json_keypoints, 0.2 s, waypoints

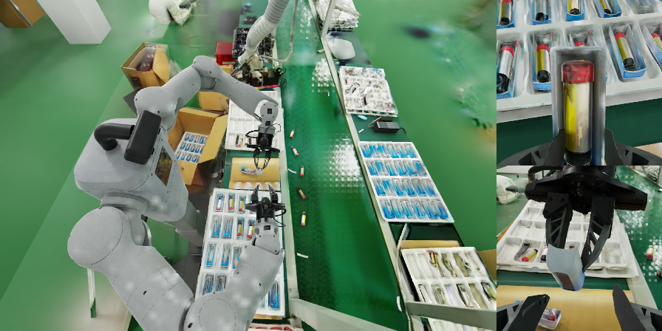R 363 59 186, 0 97 -23, 100 1 2, 44. L 355 165 143, -15 -75 -64, -98 19 0, 25. Camera 307 -283 917, -1 52 -86, 100 0 -1
{"right": {"points": [363.4, -58.0, 213.8, 331.6, 58.6, 185.6, 395.2, 58.9, 186.9]}, "left": {"points": [372.5, 255.3, 219.5, 333.0, 169.0, 142.7, 377.1, 160.4, 142.8]}}

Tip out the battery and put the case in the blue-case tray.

{"right": {"points": [361.1, -33.0, 182.9, 328.9, 86.7, 175.6, 393.0, 86.8, 176.0]}, "left": {"points": [362.2, 270.3, 218.2, 341.7, 171.3, 151.4, 376.1, 170.2, 151.3]}}
